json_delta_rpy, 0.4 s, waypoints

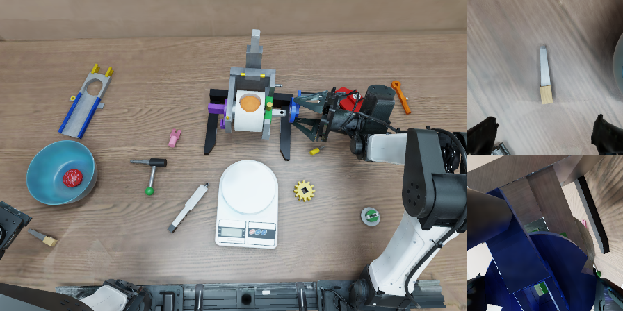R 430 -131 120, 37 92 -12, -39 4 -92, 62. L 146 505 133, 13 22 -97, 87 -50 0, 63. Camera 65 26 792, 35 0 -94, -3 -100 -1

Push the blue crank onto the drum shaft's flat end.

{"right": {"position": {"x": -6.5, "y": 3.6, "z": -8.1}, "rotation": {"roll": 0.5, "pitch": 1.0, "yaw": 1.5}, "grip": 0.23}, "left": {"position": {"x": 0.2, "y": 0.3, "z": 0.3}, "rotation": {"roll": 0.1, "pitch": -0.1, "yaw": 0.0}, "grip": 0.70}}
